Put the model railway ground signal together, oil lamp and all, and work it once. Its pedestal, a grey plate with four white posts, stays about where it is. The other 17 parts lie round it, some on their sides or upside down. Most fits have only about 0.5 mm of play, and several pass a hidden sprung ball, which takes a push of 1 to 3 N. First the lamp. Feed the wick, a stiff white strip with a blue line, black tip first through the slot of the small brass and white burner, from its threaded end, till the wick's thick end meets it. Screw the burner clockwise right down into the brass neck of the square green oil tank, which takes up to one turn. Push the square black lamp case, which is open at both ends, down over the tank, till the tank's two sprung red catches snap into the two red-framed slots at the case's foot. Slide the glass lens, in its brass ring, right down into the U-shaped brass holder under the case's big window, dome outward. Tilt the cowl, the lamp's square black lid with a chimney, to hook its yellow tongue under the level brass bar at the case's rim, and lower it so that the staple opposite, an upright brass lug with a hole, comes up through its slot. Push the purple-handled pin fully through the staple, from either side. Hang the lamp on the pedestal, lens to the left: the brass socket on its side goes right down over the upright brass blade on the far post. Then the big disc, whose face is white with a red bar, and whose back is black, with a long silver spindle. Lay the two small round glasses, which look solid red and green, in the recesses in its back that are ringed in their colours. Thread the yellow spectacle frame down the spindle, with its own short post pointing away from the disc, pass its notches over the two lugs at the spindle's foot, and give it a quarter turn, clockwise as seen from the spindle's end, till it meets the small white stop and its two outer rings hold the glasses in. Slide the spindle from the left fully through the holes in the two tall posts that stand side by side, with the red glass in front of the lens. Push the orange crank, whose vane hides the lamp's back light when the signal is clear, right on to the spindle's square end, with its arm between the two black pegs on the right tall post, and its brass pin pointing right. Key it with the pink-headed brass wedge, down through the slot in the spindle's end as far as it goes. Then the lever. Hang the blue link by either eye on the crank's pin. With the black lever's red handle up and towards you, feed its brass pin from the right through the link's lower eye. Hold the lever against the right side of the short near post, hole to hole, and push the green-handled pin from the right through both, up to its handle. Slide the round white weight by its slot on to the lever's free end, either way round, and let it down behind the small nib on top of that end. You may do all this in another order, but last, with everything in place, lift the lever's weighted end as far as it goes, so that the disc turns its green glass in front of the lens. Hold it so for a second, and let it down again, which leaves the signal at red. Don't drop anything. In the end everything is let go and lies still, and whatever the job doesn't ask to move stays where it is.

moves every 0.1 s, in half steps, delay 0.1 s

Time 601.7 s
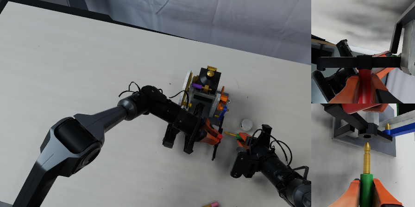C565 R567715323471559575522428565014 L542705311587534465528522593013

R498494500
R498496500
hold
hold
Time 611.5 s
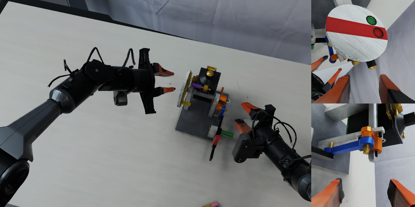C565 R568697336463538585516413546054 L509677342579554529489466594033

R574504509500514490500
R580506518499518486500
R570508518497516486500
R575510519497522486500
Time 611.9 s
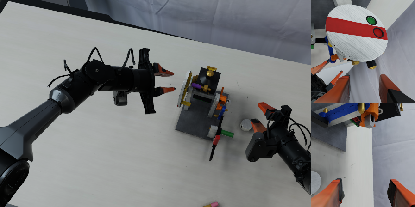C565 R580698337474541587515412545054 L509677342579554529489466594033

R581510521494526485500
R581508521494526485500
R587508520492530485500
R589508518492532485500
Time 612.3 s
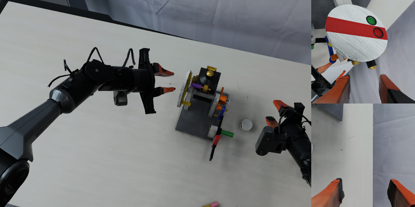C565 R591699339489545589514412546054 L509677342579554529489466594033

R579508514493528487500
R580510509489530488500
R586512506485534489500
R569512504487528491500
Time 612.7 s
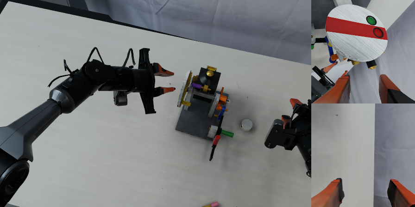C565 R605701340507550586516414549054 L509677342579554529489466594033

R569516498484530494500
R572518493481532496500
R573524486475536500500
R570526481474538502500
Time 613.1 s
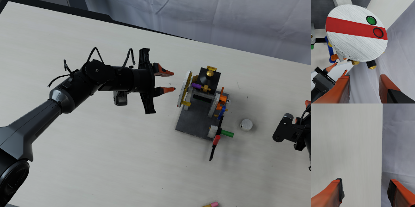C565 R618704337526560575525420555054 L509677342579554529489466594033

R552532475469536509500
R535536473468532514500
R510538473468526522500
R494536475467522526500
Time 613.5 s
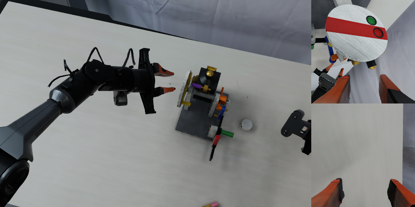C565 R625709331534573560541431560054 L509677342579554529489466594033

R470534478469514532500
R453532483470510536500
R436526489473502540500
R424520492477500543500
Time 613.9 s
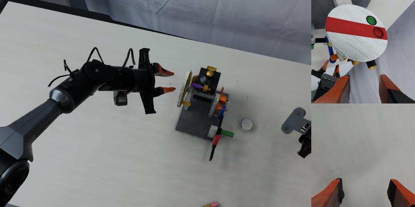C565 R618715326520588542559455567054 L509677342579554529489466594033

R411512499480494546500
R404506505484490545500
R399498508488486544500
R398494510490484544500
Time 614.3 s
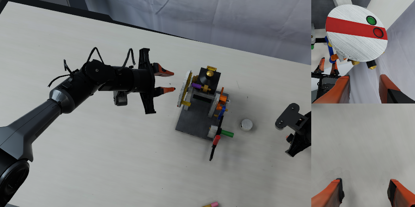C565 R605716325499594535566474571054 L509677342579554529489466594033

R426494510493486532500
R429490511497484530500
R431488513499484529500
R429486513499484529500
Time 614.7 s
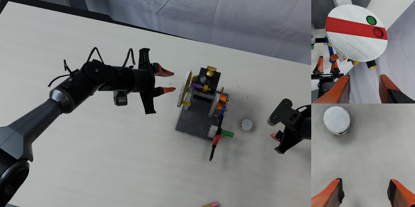C565 R592714327478592533565489575054 L509677342579554529489466594033

R449490510498488519500
R455494511499490515500
R460498512501490512500
R460500512501490512500
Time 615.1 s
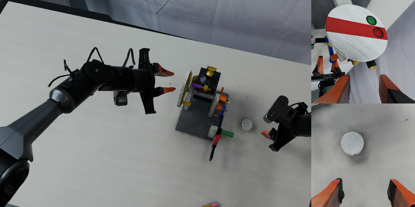C565 R587713328470590532563494577054 L509677342579554529489466594033

R463502509501490512500
R467500508500490510500
R469500509500492508500
R471500509500492508500
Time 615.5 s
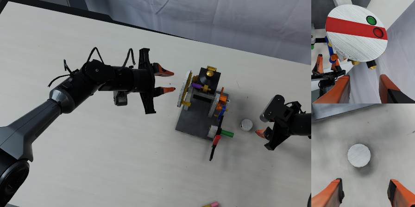C565 R582714329463588531561497579054 L509677342579554529489466594033

R471500509502492508500
R473500507502492508500
R479500505501492504500
R483500504499494502500
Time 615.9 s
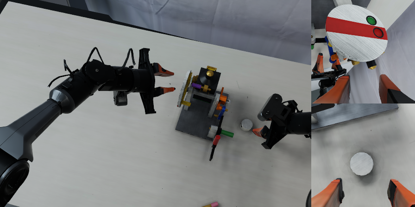C565 R580714330461586532560498580054 L509677342579554529489466594033

R486500501499494502500
R488500503
R490500502
R490500502
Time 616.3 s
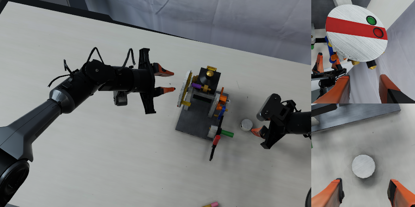C565 R579714330460586531559499580054 L509677342579554529489466594033

R490498502
R494500501
hold
hold
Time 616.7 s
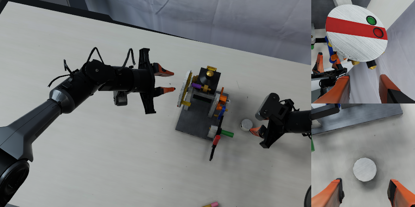C565 R578714330459586530558499581054 L509677342579554529489466594033

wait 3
R491516506
R484530510
R484530512
R489530513
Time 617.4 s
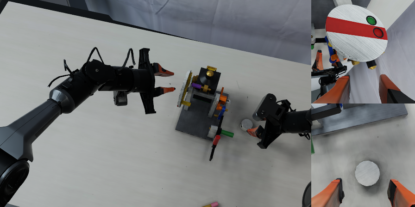C565 R576717331458586529557500582054 L509677342579554529489466594033

R490528511
R492526510
R494524508
R497516505
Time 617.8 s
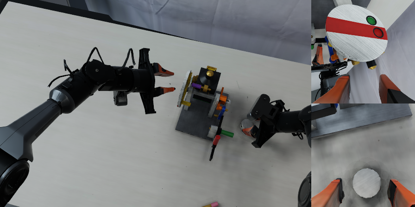C565 R574721333458586529557500582054 L509677342579554529489466594033

R497516505
R497516505
R495518505
R497516505
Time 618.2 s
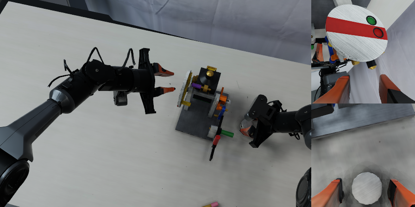C565 R573723333458586529557500582054 L509677342579554529489466594033

R499514504
R501510504
R502508501
R502504501
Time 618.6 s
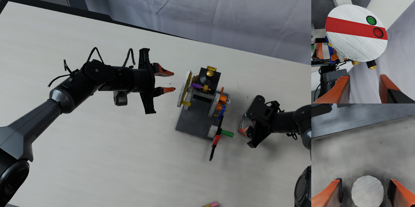C565 R573724333458586529557500582054 L509677342579554529489466594033

R502504501
R502504501
R502504501
R502504500
hold
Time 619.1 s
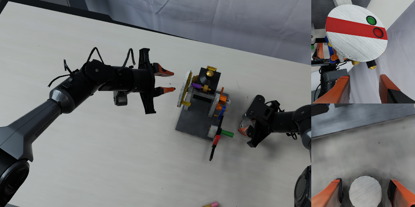C565 R573724334459586530558499582054 L509677342579554529489466594033

hold
hold
R500500500500502500460
R500500500500500500460
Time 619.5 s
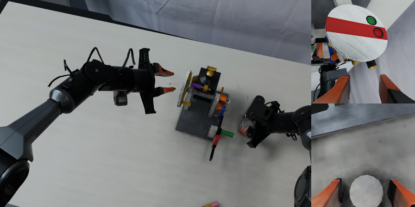C565 R573725334459586530558499581039 L509677342579554529489466594033

R500498500500500500461
R500498500500500500467
R500498500500500500467
R500498500500500500467
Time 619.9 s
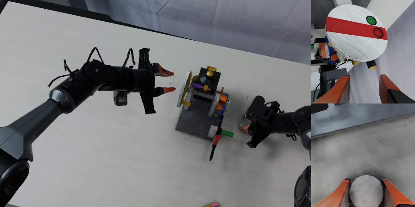C565 R573725334459586530558499581034 L509677342579554529489466593033

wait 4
R500486500 L495506505508502506500
R500474500 L490512509515506513500
R502458500 L481518515526508521500
R506444501501500496490 L476526520533512527500
R521442501503504487490 L475526523538514530500
R535450500503508479490 L475526523541516531500
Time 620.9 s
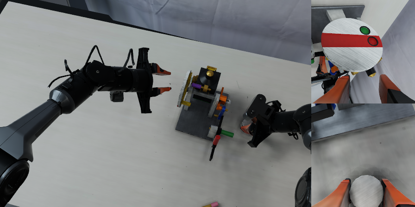C565 R574719333462588530560499580034 L505681346574559534501450586033

R549462498505512470490 L475522523539516532500
R559474498506514464490 L475520523539516532500
R568480500509514459490 L477516522539518532500
R572480501512516456490 L477516522541518531500
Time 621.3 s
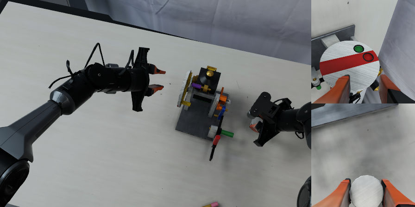C565 R583716331481593533563486576034 L499685351567563540517435574033

R573474505518514455490 L477512522539518532500
R572468509522512454490 L478510522539518532500
R565460515528508456490 L479506524539520532500
R560452518531504458490 L479504524539520534500
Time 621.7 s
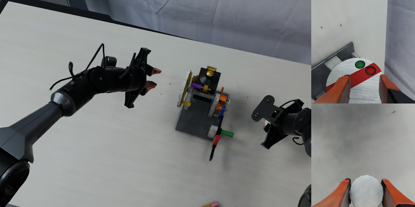C565 R593714331502592540563468571034 L495686355562565545533427560033

R549446523535498459490 L481502523539520534500
R538440528538496460490 L481500523539520534500
R520434530541490465490 L482498521539522532500
R506428532544484469490 L484496520539522532500
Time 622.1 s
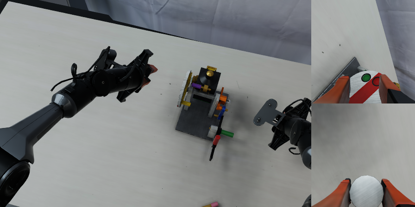C565 R599707334520580556551442564034 L491686360555565552554425538033

R485424532545478475490 L485494522539522532500
R471422532546474479490 L485494522539522532500
R451424528544470485490 L487492522537522534500
R440426523543466490490 L488490519537522534500
